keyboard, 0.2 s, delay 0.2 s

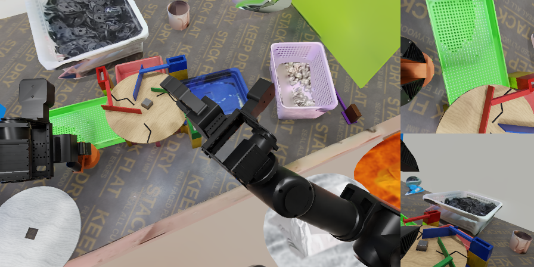R -62 482 340, -65 21 73, 32 95 2, 74. L -287 592 247, -2 92 38, 100 -1 6, 20. Camera 705, 0 90 44, 100 0 0

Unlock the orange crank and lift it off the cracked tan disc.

R> a1 f3 w19 q2 l8 L> a5 f16 s7 q1 x20
